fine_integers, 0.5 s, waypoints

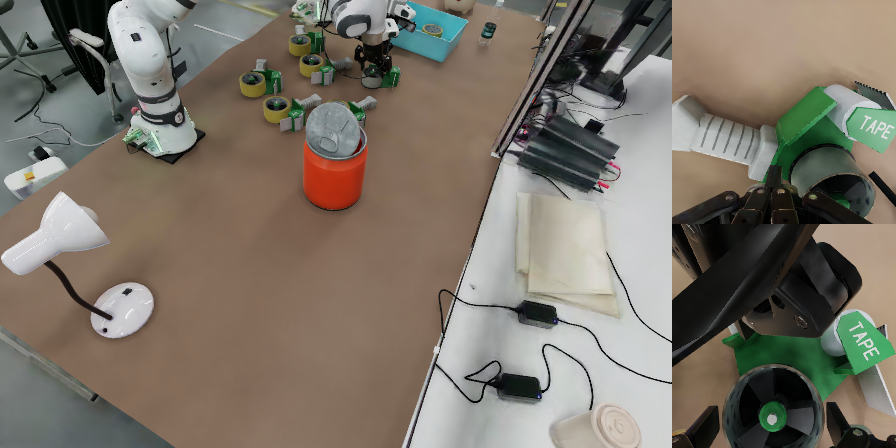R 428 142 49, 1 32 -95, 100 -5 0, 88. L 415 217 62, -3 -25 -97, 71 -68 16, 0. Camera 850 -1141 863, -22 54 -81, 89 45 6
42786,14209,4852,-20974,-19942,-3433,8797,41508,21732,6176,26858,11236,-1849,48

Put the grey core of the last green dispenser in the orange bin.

42827,14297,3400,-20919,-19895,-3483,8819,41088,21967,5545,26896,11000,-1849,0
